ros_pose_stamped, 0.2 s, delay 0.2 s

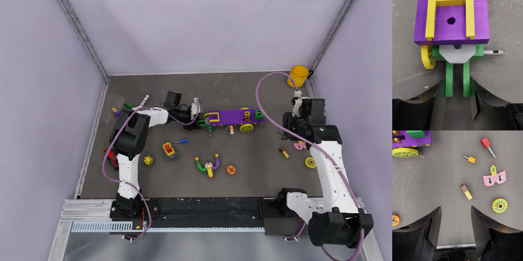R 250 -320 186, 60 -4 -80, -5 -100 1, 44. L 397 30 26, 6 -87 -48, -100 -5 -4, 31. Camera -162 12 954, 49 4 -87, 0 -100 -4
right_pose: {position: {x: 0.2498, y: -0.3203, z: 0.1857}, orientation: {x: 0.947, y: -0.022, z: 0.319, w: 0.012}}
right_gripper: {position: 0.0444}
left_pose: {position: {x: 0.3967, y: 0.0299, z: 0.0264}, orientation: {x: 0.617, y: -0.602, z: 0.379, w: 0.337}}
left_gripper: {position: 0.0306}

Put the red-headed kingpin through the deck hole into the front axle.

right_pose: {position: {x: 0.2499, y: -0.3204, z: 0.1855}, orientation: {x: 0.947, y: -0.021, z: 0.319, w: 0.012}}
right_gripper: {position: 0.0447}
left_pose: {position: {x: 0.4016, y: 0.0079, z: 0.0320}, orientation: {x: 0.624, y: -0.593, z: 0.370, w: 0.348}}
left_gripper: {position: 0.0000}
